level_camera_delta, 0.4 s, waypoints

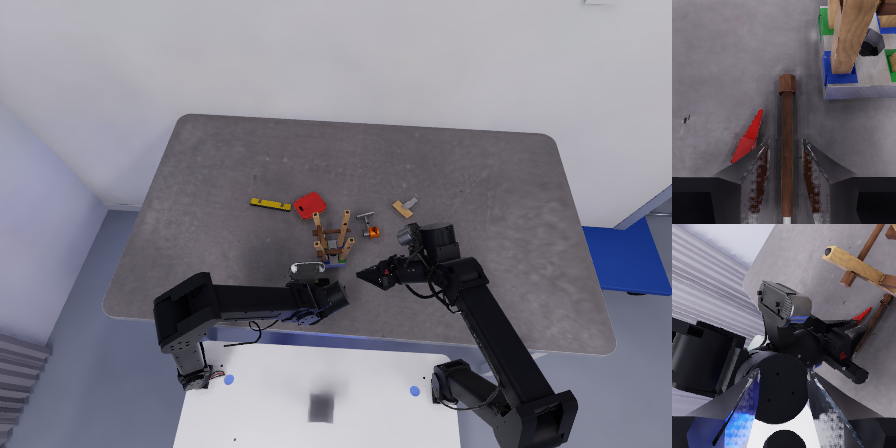R 64 749 308, -89 45 12, 44 74 51, 30. L -63 941 363, -5 74 67, 100 0 7, 21. Camera 973, 0 86 50, 100 0 0

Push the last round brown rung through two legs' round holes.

R500500500500500500498 L500517513499501498499
